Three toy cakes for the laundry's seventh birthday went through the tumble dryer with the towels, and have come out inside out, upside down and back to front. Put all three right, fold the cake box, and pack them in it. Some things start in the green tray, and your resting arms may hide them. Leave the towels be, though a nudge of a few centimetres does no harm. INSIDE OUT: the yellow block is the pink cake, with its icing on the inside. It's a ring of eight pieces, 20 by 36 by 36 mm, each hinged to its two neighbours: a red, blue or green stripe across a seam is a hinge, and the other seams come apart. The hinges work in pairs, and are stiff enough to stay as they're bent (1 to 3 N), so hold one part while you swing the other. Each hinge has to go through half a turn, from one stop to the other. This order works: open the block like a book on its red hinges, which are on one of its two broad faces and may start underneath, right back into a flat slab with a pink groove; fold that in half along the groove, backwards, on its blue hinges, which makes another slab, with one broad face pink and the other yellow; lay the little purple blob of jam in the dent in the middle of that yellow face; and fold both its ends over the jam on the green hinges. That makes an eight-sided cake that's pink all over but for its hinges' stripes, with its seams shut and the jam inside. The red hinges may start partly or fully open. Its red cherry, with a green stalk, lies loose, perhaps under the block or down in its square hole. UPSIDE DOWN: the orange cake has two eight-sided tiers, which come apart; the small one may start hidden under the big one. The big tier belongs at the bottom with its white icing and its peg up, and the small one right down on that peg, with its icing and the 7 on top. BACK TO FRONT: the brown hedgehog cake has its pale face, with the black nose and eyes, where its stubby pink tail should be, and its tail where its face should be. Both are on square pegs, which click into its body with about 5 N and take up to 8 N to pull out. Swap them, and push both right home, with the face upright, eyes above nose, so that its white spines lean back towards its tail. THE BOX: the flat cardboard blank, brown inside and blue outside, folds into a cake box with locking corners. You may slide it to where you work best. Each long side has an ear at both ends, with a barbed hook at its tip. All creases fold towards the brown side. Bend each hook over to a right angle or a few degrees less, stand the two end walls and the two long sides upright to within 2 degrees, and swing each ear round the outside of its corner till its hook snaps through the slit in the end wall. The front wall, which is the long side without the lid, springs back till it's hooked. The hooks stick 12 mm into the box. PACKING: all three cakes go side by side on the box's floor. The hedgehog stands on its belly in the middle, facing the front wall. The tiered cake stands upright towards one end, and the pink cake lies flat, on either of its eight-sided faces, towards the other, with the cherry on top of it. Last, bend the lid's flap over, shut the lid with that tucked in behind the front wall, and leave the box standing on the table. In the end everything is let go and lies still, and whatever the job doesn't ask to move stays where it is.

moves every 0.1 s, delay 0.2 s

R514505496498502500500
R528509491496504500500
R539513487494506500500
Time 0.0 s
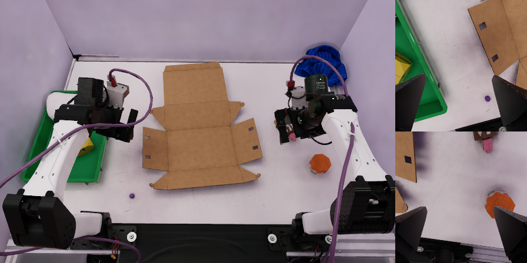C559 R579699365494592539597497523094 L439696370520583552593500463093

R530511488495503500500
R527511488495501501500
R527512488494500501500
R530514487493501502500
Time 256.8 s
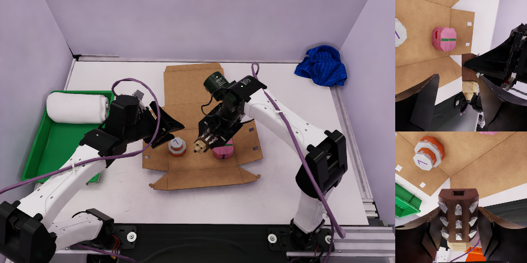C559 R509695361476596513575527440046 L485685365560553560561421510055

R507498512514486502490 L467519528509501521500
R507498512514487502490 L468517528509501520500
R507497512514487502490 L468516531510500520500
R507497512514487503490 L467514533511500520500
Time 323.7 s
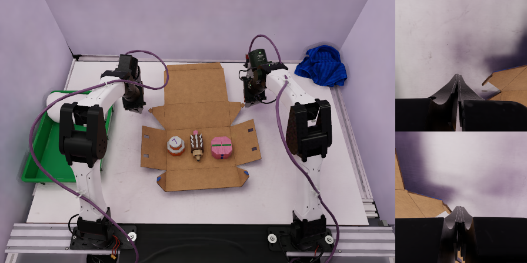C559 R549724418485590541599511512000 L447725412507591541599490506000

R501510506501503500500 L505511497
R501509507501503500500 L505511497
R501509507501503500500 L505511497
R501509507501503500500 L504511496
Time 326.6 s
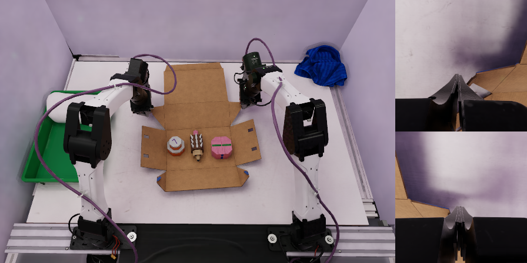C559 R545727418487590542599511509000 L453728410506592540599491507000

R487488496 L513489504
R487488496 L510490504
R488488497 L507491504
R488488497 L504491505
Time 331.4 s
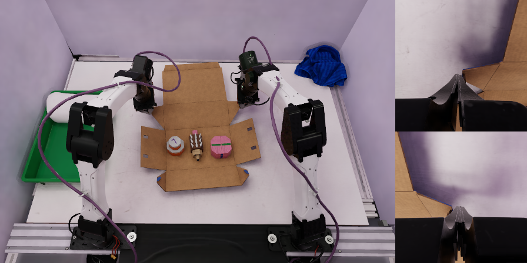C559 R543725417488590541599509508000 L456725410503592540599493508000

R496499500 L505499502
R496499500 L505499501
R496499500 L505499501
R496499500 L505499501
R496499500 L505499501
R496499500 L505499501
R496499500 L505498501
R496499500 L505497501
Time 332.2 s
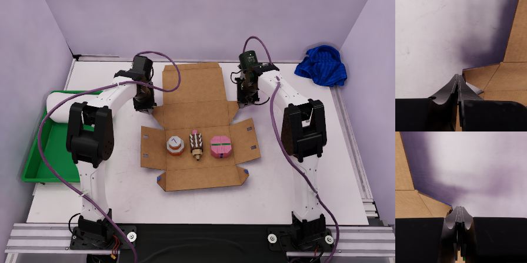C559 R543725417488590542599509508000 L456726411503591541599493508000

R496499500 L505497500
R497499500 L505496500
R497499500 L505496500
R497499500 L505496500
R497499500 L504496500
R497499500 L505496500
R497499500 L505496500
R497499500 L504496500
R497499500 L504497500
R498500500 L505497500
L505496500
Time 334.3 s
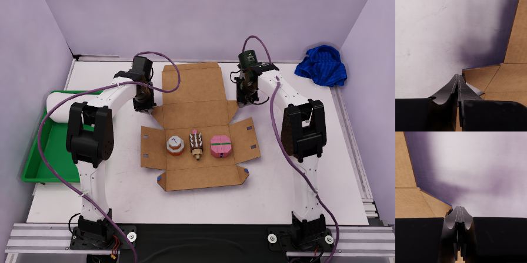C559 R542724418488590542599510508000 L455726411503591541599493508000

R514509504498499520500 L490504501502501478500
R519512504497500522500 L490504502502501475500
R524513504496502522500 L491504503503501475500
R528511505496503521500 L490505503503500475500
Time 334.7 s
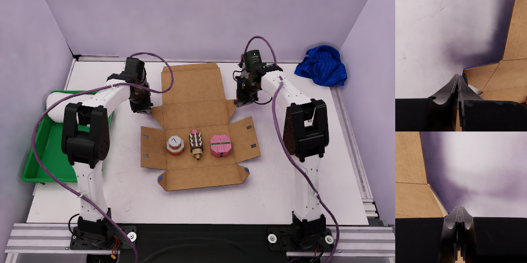C559 R539724418472587541596526511000 L455727411517589542597478508000

R527512505496504521500 L492505502502500475500
R527515505496504521500 L492505502502499475500
R523519503494505521500 L495505502501498475500
R519523502493505521500 L498508502500498474500
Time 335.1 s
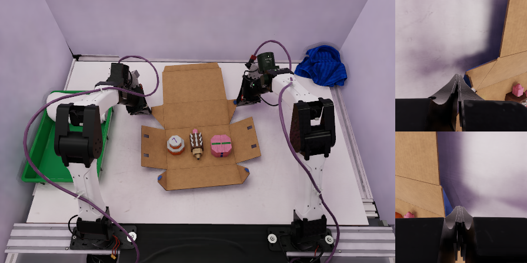C559 R538723420447575539584552513000 L456728412541579545588452504000

R514524500493505514500 L502508501499498481500
R512526497493505507500 L505510499497498488500
R511522494493505499500 L505510496495497496500
R511517491494505495500 L502510493494496501500
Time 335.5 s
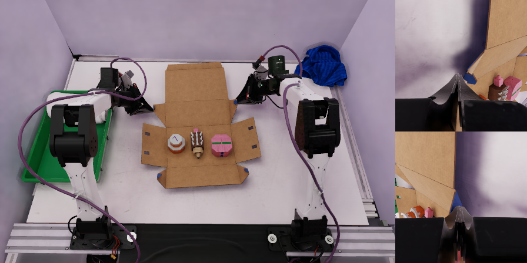C559 R537722421430561539569571513000 L458725414560564548573432500000

R511513488494505489500 L502509488492496507500
R512508485495506485500 L499505486492496512500
R513503484496506479500 L497500487492495518500
R515499484497507475500 L495496487493494523500
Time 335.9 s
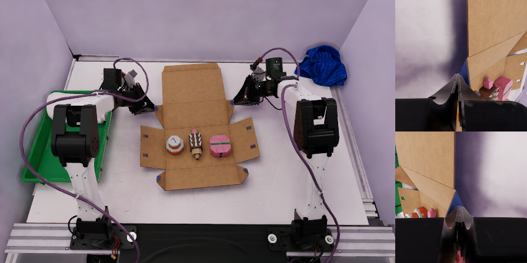C559 R534722420429559537567573513000 L463724413563562547570429499000

R518502487497507478500 L494497490494495519500
R522506492497506482500 L492499493495496515500
R526510497498506486500 L488500496496496510500
R531514501497507487500 L485500499497496508500
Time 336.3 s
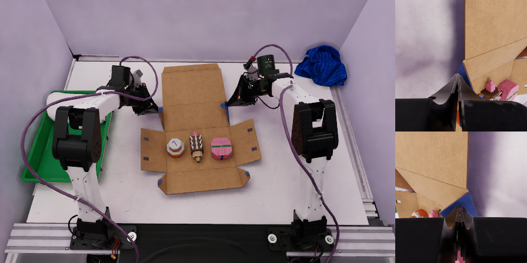C559 R530719416435567537575565513000 L466722410554571546579438502000

R534515502498508487500 L485500499497496508500
R534515502498508487500 L485500499497496507500
R534515502497508487500 L485500500497496507500
R534515502498508487500 L485500500497496507500
R534515502498508487500 L485500500497496507500
R534515502498508487500 L485500500497496507500
R534515502498508488500 L485500500497496507500
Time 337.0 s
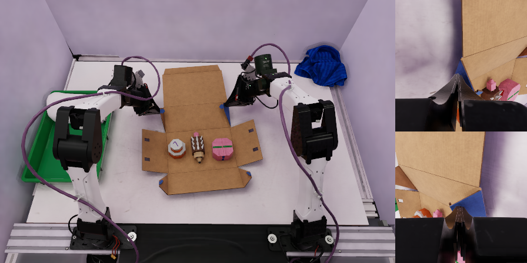C559 R528718415436567537575565513000 L466722409553572545580440503000

R534515502498508487500 L485500500498496507500
R532515502498507488500 L485500500498496507500
R532516502498507488500 L485500500498496507500
R531516503498507489500 L485500500498496507500
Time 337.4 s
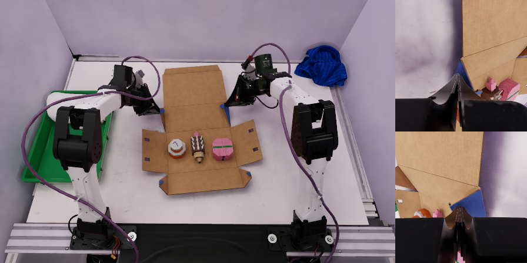C559 R529718415437568537576564513000 L466722409553572545580440503000

R531516503498507489500 L485500500498496507500
R531516503498507489500 L485500500498496507500
R531516503498507489500 L485500500498496507500
R531516503498507489500 L486501501498496506500
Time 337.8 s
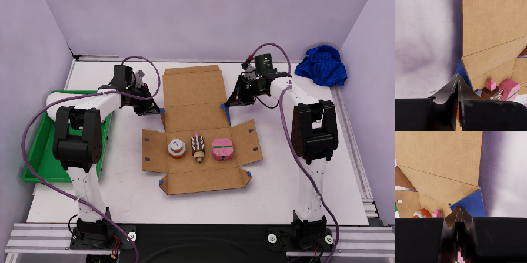C559 R529718415437568537576564513000 L466722409552573545580440504000

R527515502498506490500 L488503501499497505500
R523513502498505491500 L489505501499498505500
R515509501499503493500 L490506501499498504500
R508506500500502495500 L490506501499498504500
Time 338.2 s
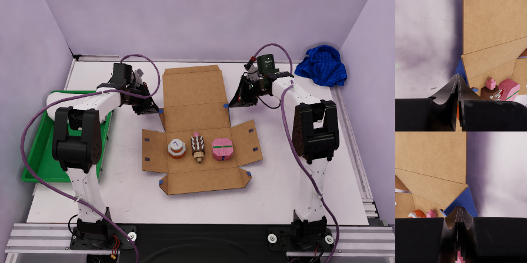C559 R533720415441571538579560509000 L465721409550574545581442505000

R506505501500502496500 L490505501499498504500
R505504501500502497500 L490505501499498504500
R505504501500502497500 L490505501499498504500
R505504501500502497500 L491505502499498504500
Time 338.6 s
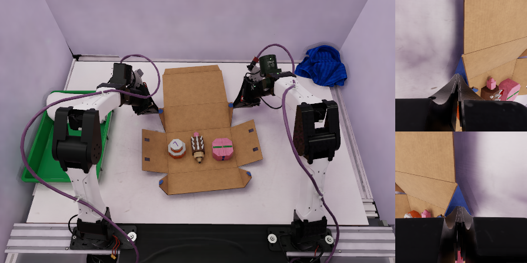C559 R535720415443573538581559508000 L465721409550574545581442505000

R504504501500501497500 L491505502500498504500
R505504501500502497500 L492505502500498503500
R505504501500502497500 L492506501500499503500
R505504501500502497500 L492505501500499503500
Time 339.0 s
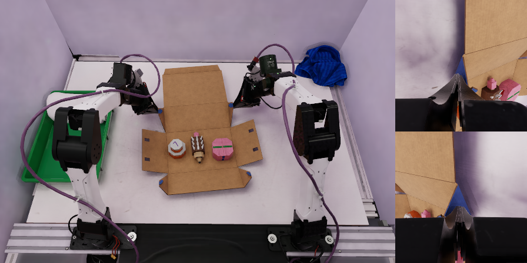C559 R535720415443573538581559508000 L465721409549575545582443506000

R504504501500502497500 L493505501500499503500
R504504501500502497500 L493505501
R504504501 L493505501499499503500
R503503500 L493505501499498503500
R503503500 L493505501
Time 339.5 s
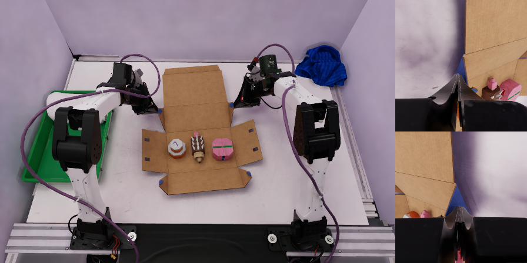C559 R536721415444573538581558508000 L465721409549575545582443505000

R502502500 L493506501
R502501501 L493506501
R502501501 L493505501
L493505501
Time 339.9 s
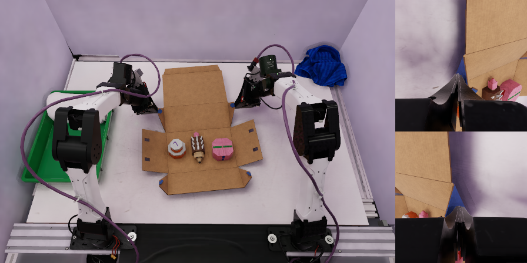C559 R536721415445574538582557507000 L464721409549575545582443506000

L493505501
L493505501
L493505501
L494505501
L497504500
L498504500
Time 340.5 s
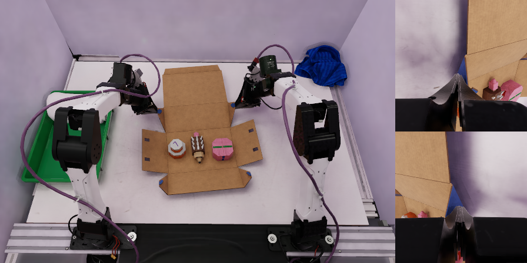C559 R536722415446575538582557507000 L464721409548576545583444506000

L499503500
L499503500
L499503500
L499503500
L499503500
L500503500
L500503500
L500503500
L499503500
L499503500
L499503500
L500503500
L500503500
L500503500
L499503500
L500503500
L500503500
L500503500
L500503500
L500503500
L500503500
L500503500
L500502500
R510500501500498500500 L489504495500499500500
R521501503500496500500 L478505490500498500500
R529490496501496498500 L471496482500497501500
R535477491501496496500 L466486475499497502500
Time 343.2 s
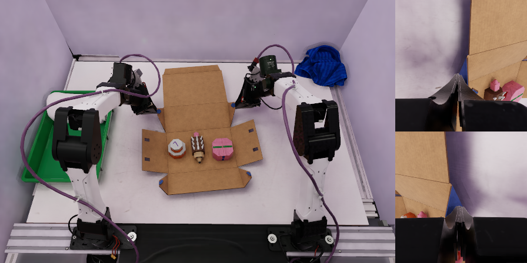C559 R537722415446575539582556507000 L463722409547576545583445506000

R532472480501497498500 L471473468
R526470471502497500500 L478468462502500501500
R522477464501497503500 L483474455
R518494458499498506500 L489490448499500495500
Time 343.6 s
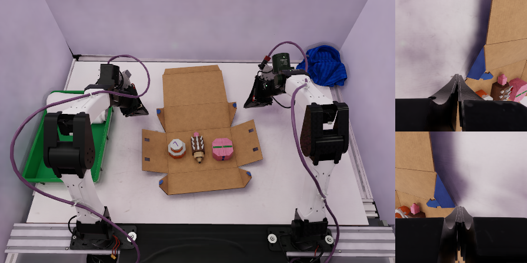C559 R547716413448575540584554508000 L453717405543577548584447509000

R515507457498498510500 L493502445499499491500
R513515456498499512500 L496511442499499487500
R507510473500498510500 L500507460501500489500
R506504478503498511500 L502502467505500487500
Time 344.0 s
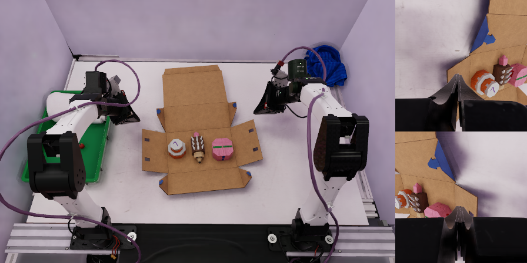C559 R554712399445573540581558507000 L448713391543576549584446510000

R505501480505498512500 L504500469507500486500
R507504472504498513500 L504504461506500485500
R507504475503499511500 L504502466504500486500
R502505484504498509500 L507503475504500488500
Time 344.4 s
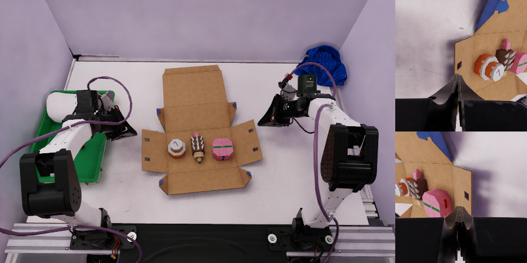C559 R557715389439568541576565506000 L447715379548571552579439510000

R497508489503497508500 L509506481503501489500
R496511490502497507500 L509510482502501490500
R497512492502498506500 L508510484501500491500
R499510494502498505500 L507507487502500492500
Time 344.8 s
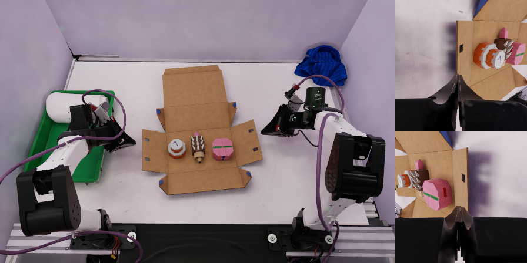C559 R558716382435563543571570506000 L447717372553565555574433508000

R498507496502498505500 L507506488502500492500
R498505497502498505500 L507505489502500493500
R498507495501498505500 L506506489501500493500
R498508494501498505500 L506506488500500493500
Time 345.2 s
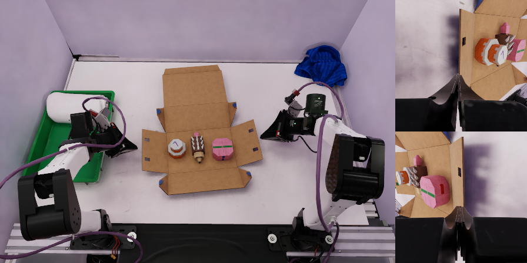C559 R558719380433560544569572507000 L448719369555562556572431507000

R499506496500499504500 L506504490500500493500
R499504498500499503500 L505503491500500494500
R499501500500499503500 L505502492500500494500
R498501500500498503500 L505501493500500494500
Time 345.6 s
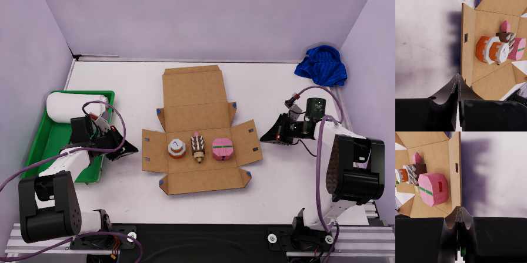C559 R558721378432559544568573507000 L448721368556561556571430507000

R498502499500498503500 L505502492499500494500
R499503499499499503500 L504502492498500495500
R499503499499499503500 L504503492498500495500
R499503499499499503500 L504503492498500495500
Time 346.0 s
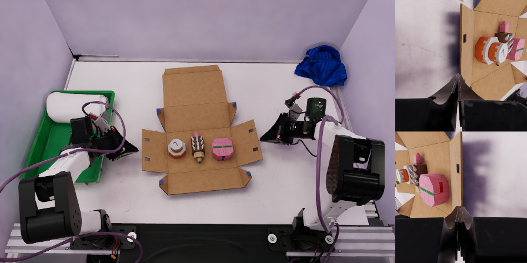C559 R558720378432558544568573508000 L448720368556560557570429506000

R499503498499499503500 L504503492498500495500
R498503498499499503500 L504503492498500495500
R498503498498499503500 L504503492498500495500
R498503499498498503500 L504502492498500496500
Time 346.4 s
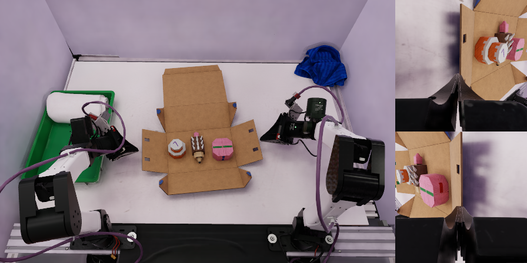C559 R558720379432558545568573508000 L448720368556560557570429506000

R498503499498499503500 L503500495499500497500
R498503499498499503500 L502498498
R499503499498499502500
R499503499498499503500
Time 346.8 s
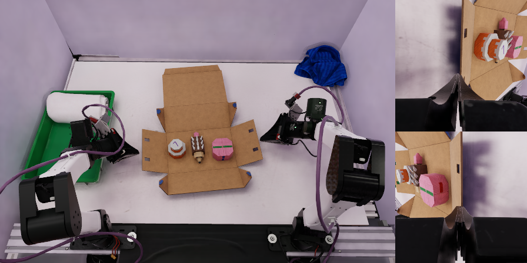C559 R558720378432558545567573508000 L449721366558559556568427508000

R498503499498499503500
R498503499498499502500
R498503499498499502540 L500501500500501499540
R499503499498499503540 L500501500500500500540
R499503499498499503540 L500501500500500500540
R498503499498499503511 L500501500500500500510
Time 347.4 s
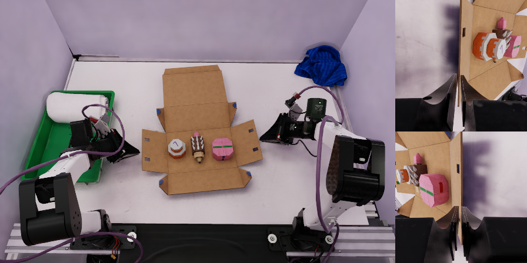C559 R558720378432558545567573508037 L449721366558559556567426508037

R498503499498498502506 L500501500500500500507
R499503499498499502500
R499503499498499502500
R498503499498499503500
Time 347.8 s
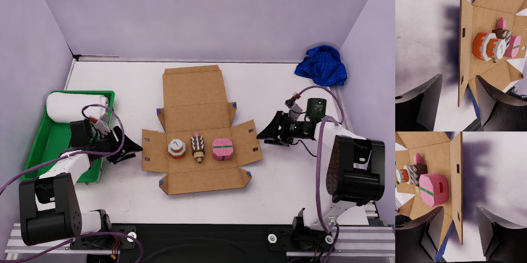C559 R558720378432558545567573508047 L449721366558559556567426507047

R498503499498499503500
R499503499498499502500
R499503499498499502500
R493507498498499503500 L506505500
R488509497498499503500 L510508501
R485512497498499502500 L513510501
R487510498498499502500 L510508503
R489509500 L507508505
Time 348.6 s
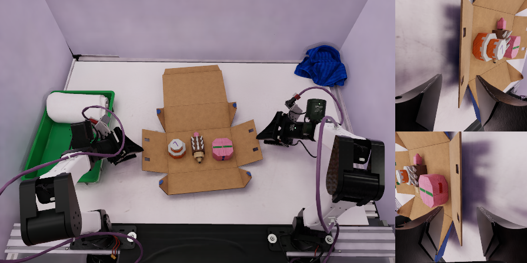C559 R557721378432557545567574508047 L450722365559558557566425507047

R492509501 L504510505
R491511500 L504512504499498503500
R490512499 L505514503498499503500
R490512499 L505513504498498503500
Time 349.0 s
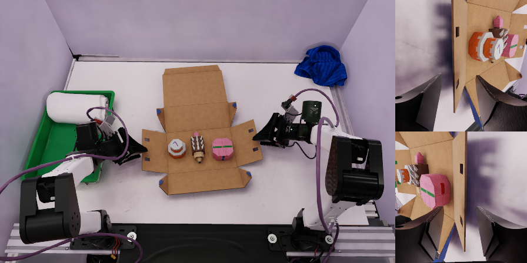C559 R554722378430556545566575509047 L454722366561556556565424505047

R492512500 L504512505499498503500
R495510500 L502510504499498503500
R497509501 L499508504499498503500
R498509500 L498507504499498503500
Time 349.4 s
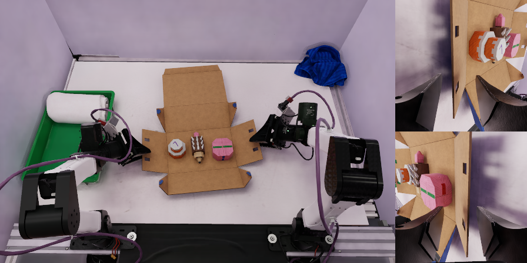C559 R552723377430556545566575509047 L456724366561556556565424505047

R498509500 L498507503499498503500
R498509499 L498507503498498503500
R498509499 L498508502498498503500
R498510499 L498508502498498503500
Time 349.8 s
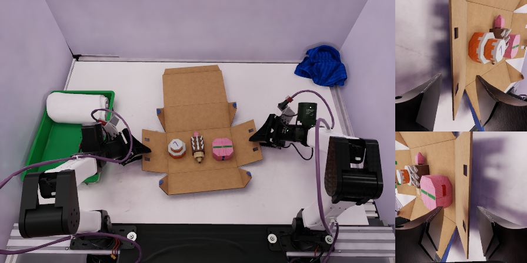C559 R552723378430556545566575509047 L456724366561556556565424505047

R498509499 L498508502498498503500
R498509499 L498508501498498503500
R498510499497499500500 L498508501498498503500
R498510499 L498508501498499503500
R498510499 L498507502498499503500
R498510499 L498507502498499503500
R498510499 L498507502498499503500
R498509499 L498507502498499503500
R498508499 L498507502498499503500
R499503500 L498506502499499503500
L498504502500499503500
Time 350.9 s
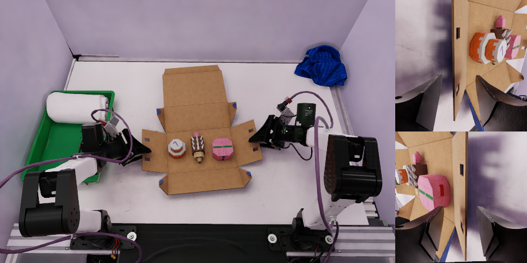C559 R552725377430556544566575508047 L456725366561556556565424506047

L499503502500499503500
L499503502
L499503502
L499503502
L499503502
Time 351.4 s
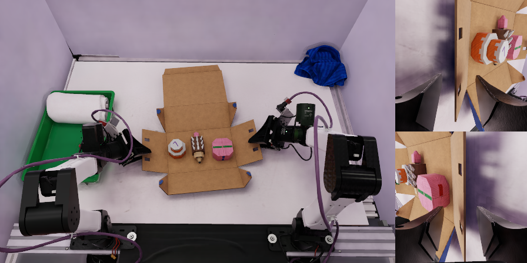C559 R551725377430557543566575508047 L456725366560557556565425507047

L499503502
L499503502
L499503502
L499502502
L499502502
hold
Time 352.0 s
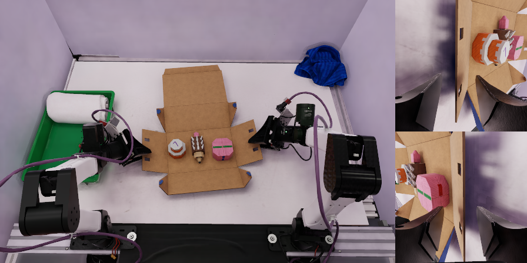C559 R551725377430557543566575508047 L456726366559558556566425507047

hold
hold
hold
R500499501500500500460 L500500501500500500460
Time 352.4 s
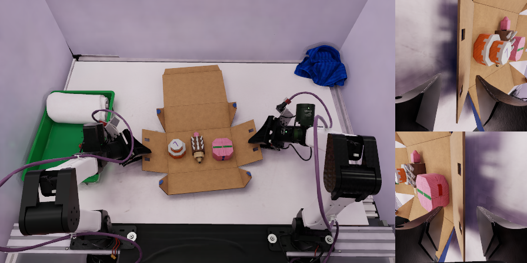C559 R551725377430557543566575508047 L455726366558558556567426508047

R500500500500500500460 L500499501500500500460
R500500500500500500464 L500499501500500500463
R499500499500500500492 L499499501500500500492
R499500499500500500494 L499499500500500500493
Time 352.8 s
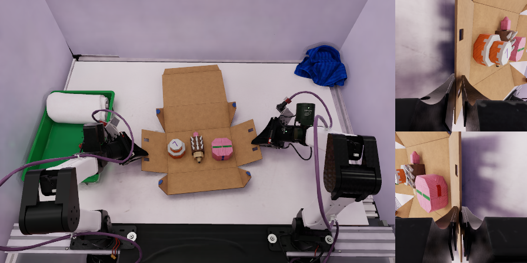C559 R552725378430557543566575508007 L455726366558558556567426508008

R500500499500500500494 L499499500500500500493
R500500499501500500494
R494493498501500495494 L505491501500500504493
R489485496502500491494 L511483502499501508493
